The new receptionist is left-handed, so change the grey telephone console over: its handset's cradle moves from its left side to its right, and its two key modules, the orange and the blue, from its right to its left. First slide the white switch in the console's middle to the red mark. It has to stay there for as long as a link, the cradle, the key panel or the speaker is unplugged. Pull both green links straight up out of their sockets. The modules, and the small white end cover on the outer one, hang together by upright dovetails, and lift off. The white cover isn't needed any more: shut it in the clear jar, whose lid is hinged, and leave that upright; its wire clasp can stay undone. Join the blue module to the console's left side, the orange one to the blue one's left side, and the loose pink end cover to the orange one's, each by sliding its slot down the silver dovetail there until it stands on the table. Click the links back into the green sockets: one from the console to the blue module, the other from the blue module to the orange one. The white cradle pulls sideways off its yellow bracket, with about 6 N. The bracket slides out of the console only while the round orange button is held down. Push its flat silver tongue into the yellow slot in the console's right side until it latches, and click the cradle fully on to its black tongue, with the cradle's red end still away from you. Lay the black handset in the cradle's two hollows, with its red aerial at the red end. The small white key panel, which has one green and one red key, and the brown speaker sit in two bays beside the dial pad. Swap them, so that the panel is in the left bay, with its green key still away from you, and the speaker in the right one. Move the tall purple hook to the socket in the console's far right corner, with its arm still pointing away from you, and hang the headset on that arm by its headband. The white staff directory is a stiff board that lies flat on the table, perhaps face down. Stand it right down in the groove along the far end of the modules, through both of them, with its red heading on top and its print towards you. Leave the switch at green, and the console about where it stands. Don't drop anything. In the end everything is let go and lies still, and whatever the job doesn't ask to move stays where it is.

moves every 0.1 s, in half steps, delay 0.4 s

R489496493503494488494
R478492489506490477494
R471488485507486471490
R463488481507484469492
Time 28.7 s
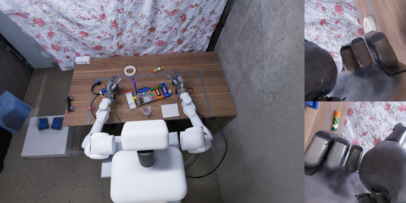C562 R531784468413490548461453420094e577760326 L427783458590492543468555577094e398759315

R463486481508484467489
R463488481508484467492
R463490481508484467490
R463492481508484467493
R463492481508482467490
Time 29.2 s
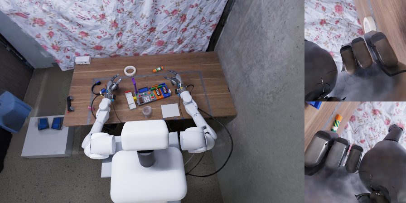C562 R525782465408509539461467414078e582757326 L427783458590492543468555577094e398759315

R463494481508482467493
R463496481508484467490
R461496481507484469492
R462496479508482467490
R463496481508482467493
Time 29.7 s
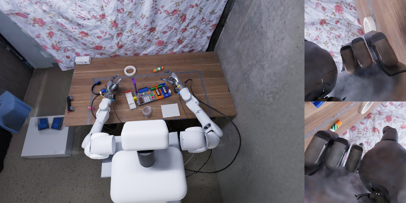C562 R516781460410534527466484407058e589752328 L427783458590492543468555577094e398759315

R463496481508484467490
R461496481508484467492
R460494478507482469490
R459494480507482469493
R463496483508484467490
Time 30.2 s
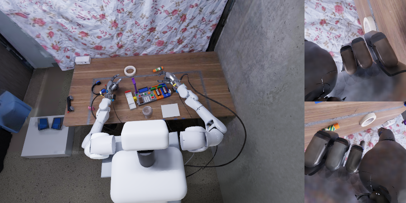C562 R508781456421559518477500403038e594746332 L427783458590492543468555577094e398759315

R461496481508484467493
R463498481508484467492
R463502483507482469494
R463508483507482469490
R463510483508484467493
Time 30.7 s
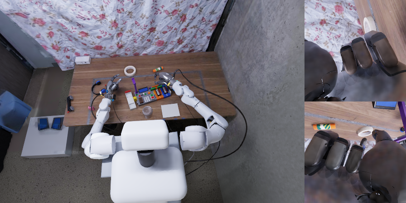C562 R499781451440579513492511401017e595741338 L427783458590492543468555577094e398759315

R456524477507484469500
R449536474507482469500
R455548475504484472500
R464544479503488478500
R477540486504490482500
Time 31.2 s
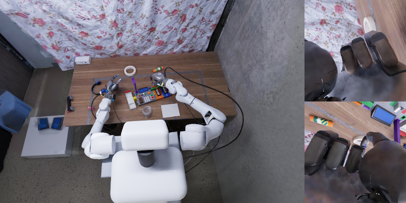C562 R492784447465593513511517402000e592738346 L427783458590492543468555577094e398759315

R482528490503492486500
R488524491501494488500
R487520493502496490500
R489518495502496492500
R489518493499496494500
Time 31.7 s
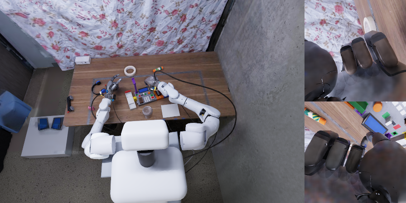C562 R484793443484598515525519405000e586739352 L427783458590492543468555577094e398759315

R493516496499496494500
R491514494502496492500
R493514494502496492500
R493512494
R496506499
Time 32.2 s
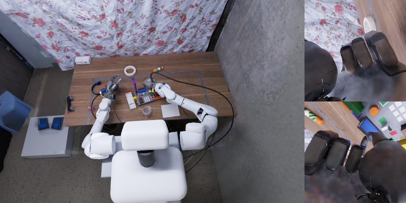C562 R482798442491598516530518406000e583739353 L427783458590492543468555577094e398759315

hold
hold
hold
hold
R495524497
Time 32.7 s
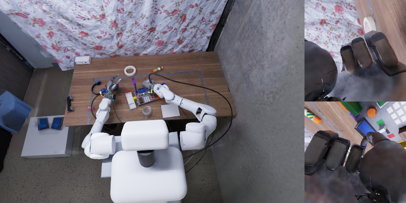C562 R480800441494598516532517407000e581740354 L427783458590492543468555577094e398759315

R491548494
R493564488
R495564488
R499540494
R494526492
R487522493
R478518489
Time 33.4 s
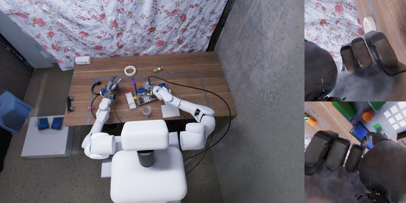C562 R479808441494598517533518407000e579742354 L427783458590492543468555577094e398759315

R476510488
R483504492
R483504492
R485504492
R484502490
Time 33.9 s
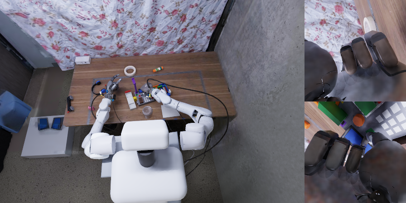C562 R476813440494598517533518407000e576745353 L427783458590492543468555577094e398759315

R486502490
R484502490
R482502490
R487502493
R495502495
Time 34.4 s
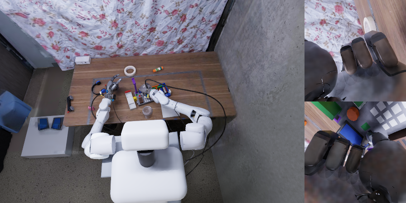C562 R473813438494598517532518407000e574746353 L427783458590492543468555577094e398759315

R497502495
R497502495
R497502495
R497502495
R497502495
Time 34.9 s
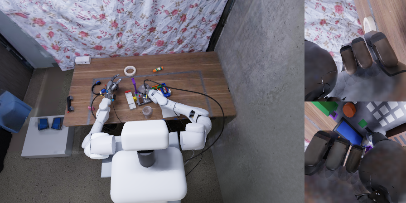C562 R471813438494598517532518407000e572746354 L427783458590492543468555577094e398759315

R497502497
R497502497
R499502498
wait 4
R506492499 L504506491499504512500
R514480501 L508514481498508524500
R517466496 L510518476497510532500
R518454494 L515520473496512536500
R521464499500502498500 L515520471496512536495
R527478506 L515520471496512536495
R542496524493502496500 L518520469496512536500
R553508537487502495500 L517518471496512534500
R543500543495504495500 L517520471496512534500
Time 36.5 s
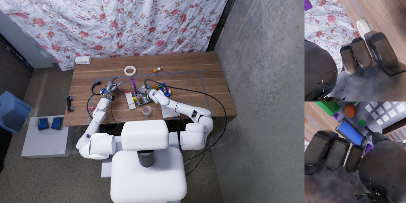C562 R472809434494599514534516407000e576745353 L429787454592516536461547579093e391755312

R523488532502504499500 L515520471496512536500
R507488516 L518520469496512536500
R507490514 L517518471496512536500
R509492514 L519518470496512536494
R509492514 L519516472498512534494
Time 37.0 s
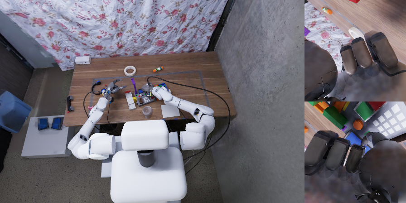C562 R479810436497600507534508406000e579742354 L432792447585546526455536582089e382748309

R505494512 L519516472498514534500
R503496507 L517518471496512536500
R503496505 L519516472496512536500
L521514472496514534500
L521516472496514534496
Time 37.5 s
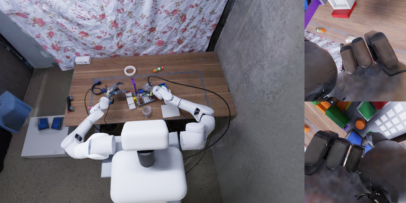C562 R480810437497600508534508406000e579741355 L436797440567573517453524585083e376741309

L519516472496512534500
L521516470496512534500
L521518472496512534500
L519510482497508520500
L518508484497506514500
